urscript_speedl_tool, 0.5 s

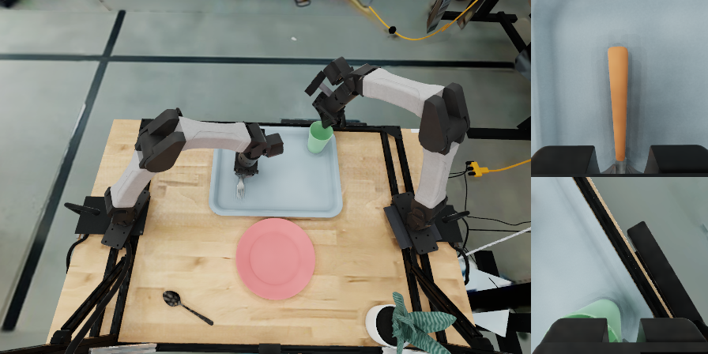R 233 824 589, -37 92 12, 52 10 85, 3. L -62 903 425, -20 95 26, 98 21 -2, 10. Camera 927, 2 90 43, 100 -2 0

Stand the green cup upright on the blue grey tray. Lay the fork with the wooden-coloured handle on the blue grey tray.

speedl(in_tool([0.001, 0.000, -0.007, -0.01, -0.02, 0.00]), a=5) # right
rq_move(143) # right
speedl(in_tool([0.003, 0.000, -0.007, -0.02, 0.00, -0.01]), a=5) # left
rq_move(145) # left
